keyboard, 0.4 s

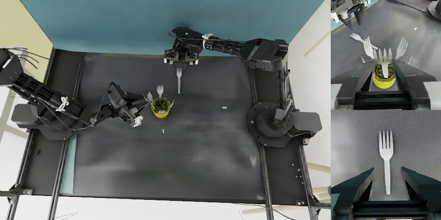R 68 880 564, 0 100 0, 100 0 -5, 37. L -82 750 332, 77 38 51, 57 -6 -82, 24. Camera 951, 0 93 36, 100 0 0

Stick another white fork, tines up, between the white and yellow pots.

R> a1 f20 w4 z9 L> x24
